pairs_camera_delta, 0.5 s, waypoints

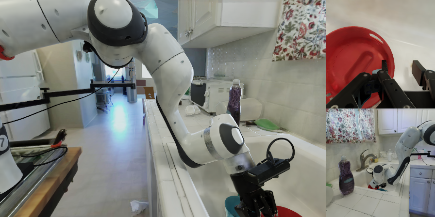R 291 345 435, 29 91 -31, -90 15 -41, 42. Camera 498, -1 -97 -25

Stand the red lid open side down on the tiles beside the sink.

position x=+11 y=+6 z=+1 rotation rx=+0.0 ry=-1.2 rz=+0.0 grip=-4
